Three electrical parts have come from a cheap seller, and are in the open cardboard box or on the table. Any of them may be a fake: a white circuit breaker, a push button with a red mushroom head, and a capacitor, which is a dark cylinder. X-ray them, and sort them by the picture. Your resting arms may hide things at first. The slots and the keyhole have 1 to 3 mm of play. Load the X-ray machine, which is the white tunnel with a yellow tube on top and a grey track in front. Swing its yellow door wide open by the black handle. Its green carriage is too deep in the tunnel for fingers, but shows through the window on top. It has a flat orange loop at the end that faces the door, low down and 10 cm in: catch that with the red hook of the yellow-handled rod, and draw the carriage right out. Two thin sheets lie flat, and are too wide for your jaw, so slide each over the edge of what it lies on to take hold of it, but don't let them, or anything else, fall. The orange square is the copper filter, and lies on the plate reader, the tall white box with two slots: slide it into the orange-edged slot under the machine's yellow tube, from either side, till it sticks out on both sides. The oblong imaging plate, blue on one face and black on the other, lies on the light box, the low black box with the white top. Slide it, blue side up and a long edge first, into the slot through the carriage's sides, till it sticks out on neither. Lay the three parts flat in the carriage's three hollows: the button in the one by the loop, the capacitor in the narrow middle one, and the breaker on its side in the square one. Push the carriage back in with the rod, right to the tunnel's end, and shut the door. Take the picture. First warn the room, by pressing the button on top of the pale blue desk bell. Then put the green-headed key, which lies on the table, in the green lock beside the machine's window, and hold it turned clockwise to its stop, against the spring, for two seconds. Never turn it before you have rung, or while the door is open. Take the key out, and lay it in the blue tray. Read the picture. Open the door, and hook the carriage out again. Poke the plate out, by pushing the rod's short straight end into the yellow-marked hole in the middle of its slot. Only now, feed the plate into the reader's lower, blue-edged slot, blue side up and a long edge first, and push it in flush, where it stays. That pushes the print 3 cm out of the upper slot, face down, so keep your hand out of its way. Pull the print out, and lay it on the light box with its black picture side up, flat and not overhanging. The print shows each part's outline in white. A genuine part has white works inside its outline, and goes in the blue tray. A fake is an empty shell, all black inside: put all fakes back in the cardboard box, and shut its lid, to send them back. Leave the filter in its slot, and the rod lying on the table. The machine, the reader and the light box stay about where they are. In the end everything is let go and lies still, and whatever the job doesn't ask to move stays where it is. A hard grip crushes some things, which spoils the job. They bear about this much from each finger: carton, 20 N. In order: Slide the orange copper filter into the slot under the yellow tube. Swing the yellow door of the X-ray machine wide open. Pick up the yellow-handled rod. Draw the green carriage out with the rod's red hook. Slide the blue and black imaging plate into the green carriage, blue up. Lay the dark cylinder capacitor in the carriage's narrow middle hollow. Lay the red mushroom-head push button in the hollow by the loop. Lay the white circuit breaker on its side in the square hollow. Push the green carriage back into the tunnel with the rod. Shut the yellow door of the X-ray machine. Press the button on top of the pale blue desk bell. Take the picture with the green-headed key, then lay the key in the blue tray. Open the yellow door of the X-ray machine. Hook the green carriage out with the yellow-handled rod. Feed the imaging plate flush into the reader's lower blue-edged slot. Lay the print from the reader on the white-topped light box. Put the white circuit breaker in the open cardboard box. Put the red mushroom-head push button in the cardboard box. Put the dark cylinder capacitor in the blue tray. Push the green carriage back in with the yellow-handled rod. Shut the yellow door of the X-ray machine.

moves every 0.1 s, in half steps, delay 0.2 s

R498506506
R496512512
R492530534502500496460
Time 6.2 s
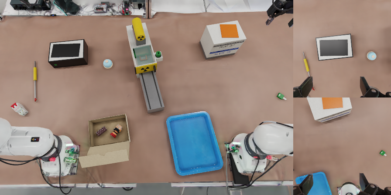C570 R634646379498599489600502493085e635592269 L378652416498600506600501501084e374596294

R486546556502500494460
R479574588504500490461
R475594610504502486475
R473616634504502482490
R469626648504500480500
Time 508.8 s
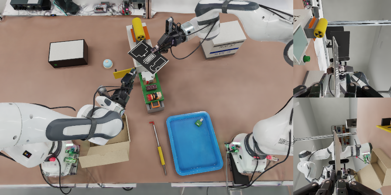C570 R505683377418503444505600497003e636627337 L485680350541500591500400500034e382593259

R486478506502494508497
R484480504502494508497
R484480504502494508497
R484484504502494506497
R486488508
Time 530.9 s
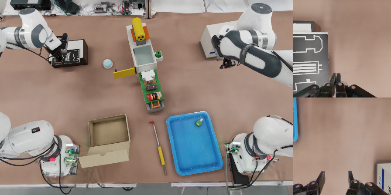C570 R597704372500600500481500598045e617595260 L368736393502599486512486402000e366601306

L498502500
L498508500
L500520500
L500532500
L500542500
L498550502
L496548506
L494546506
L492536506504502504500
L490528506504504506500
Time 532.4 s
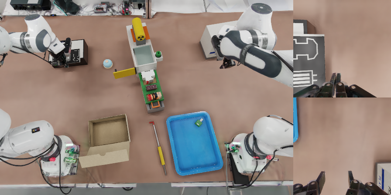C570 R597704372500600500481500598045e617595260 L369744393504599484512484402000e364604310

L486508512504504506500
L488508516
L492508520
L494506528
L494504536
L494504540
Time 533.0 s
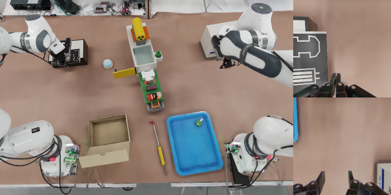C570 R597704372500600500481500598045e617595260 L368745394502599485511485402000e364605311

L494504540
L494504538
L494504536
L494502528
L496502522
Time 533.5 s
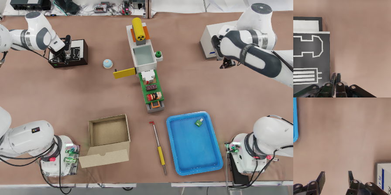C570 R597704372500600500481500598045e617595260 L367745400502599487511487401000e363607314

L498500514
L498500508
L498500506
L498500506
L498500508
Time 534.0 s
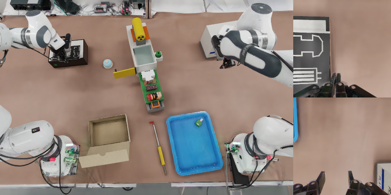C570 R597704372500600500481500598045e617595260 L367746402503599487511487402000e362608316

L498498508
L498498510
L498496510
L498494512
L498494514
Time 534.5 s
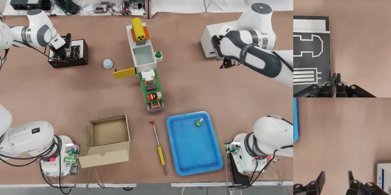C570 R597704372500600500481500598045e617595260 L367745402501599484511484402000e363608316

L498492516
L498492516
L500494516
L500494514
L500498514
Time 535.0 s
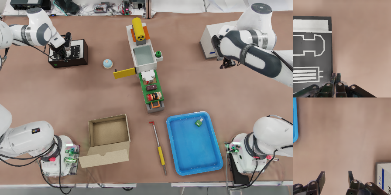C570 R597704372500600500481500598045e617595260 L366744404501599485511485402000e363609317

L500498514
L500502512
L500504510
L500504508
L500506508
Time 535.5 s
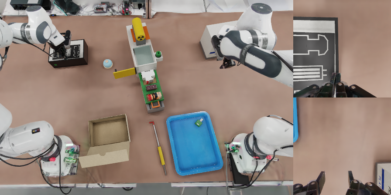C570 R597704372500600500481500598045e617595260 L366743407501599486511486402000e363609318

L500506508
L500506506
L500506504
L502506502
L502506500
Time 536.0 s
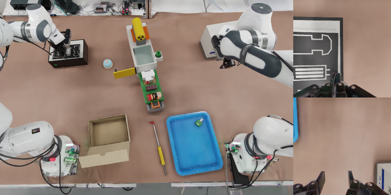C570 R597704372500600500481500598045e617595260 L366743409501599486511486402000e362610319

L502506498
L502506496
L502506496
L502506494
L502506496
L502506494
L502506496
L502506496
L502506496
L502506496
L502506496
L502506496
L502500496
L502494496
L502476496
L502460496
L506434494
L510408496502502498500
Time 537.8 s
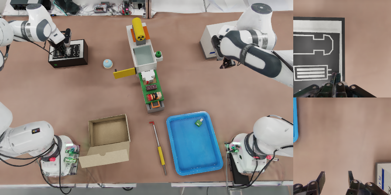C570 R597704372500600500481500598045e617595260 L366743409501599485511485402000e362610319

L540388490504512496540
L570376480504520494540
L620384461504536490540
L658396445502550488540
L686416431502560486540
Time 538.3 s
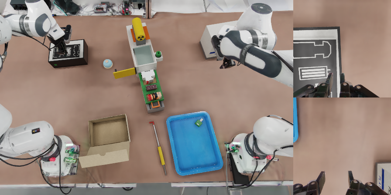C570 R597704372500600500481500598045e617595260 L373732409500599484504484401027e365607315

L700432421502564486540
L702442419502566484531
L698448419502566484519
L694450421502566484506
L690452425500566484500
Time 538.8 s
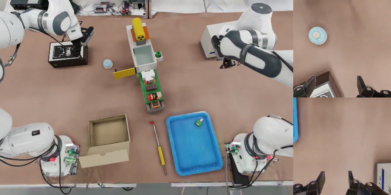C570 R597704372500600500481500598045e617595260 L412724398502599483465485408082e374603309

L692454427500566484500
L694454431498568482500
L702458437498568480500
L706464443496568480500
L708472449494566480500
